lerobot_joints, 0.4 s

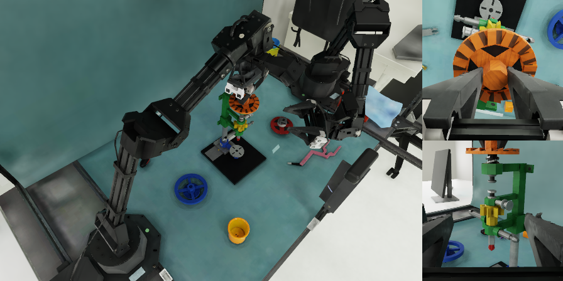R joints 45 21 34 -99 101 143, -102 -84 210, 67 70 26, 72 -70 2, 66. L joints -1 27 -50 1 116 77, -5 11 298, 2 5 -100, -21 98 4, 22. Camera -332 450 824, 43 -42 -80, -69 -72 0
{"right_j1.pos": 45.5, "right_j2.pos": 21.4, "right_j3.pos": 33.6, "right_j4.pos": -99.3, "right_j5.pos": 101.4, "right_j6.pos": 142.8, "right_grip.pos": 98, "left_j1.pos": -1.0, "left_j2.pos": 26.6, "left_j3.pos": -49.9, "left_j4.pos": 1.4, "left_j5.pos": 115.8, "left_j6.pos": 76.9, "left_grip.pos": 32}

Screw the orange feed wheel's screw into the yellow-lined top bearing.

{"right_j1.pos": 45.5, "right_j2.pos": 21.4, "right_j3.pos": 33.6, "right_j4.pos": -99.3, "right_j5.pos": 101.4, "right_j6.pos": 142.8, "right_grip.pos": 100, "left_j1.pos": -1.0, "left_j2.pos": 26.7, "left_j3.pos": -50.0, "left_j4.pos": 1.5, "left_j5.pos": 115.8, "left_j6.pos": 76.9, "left_grip.pos": 64}
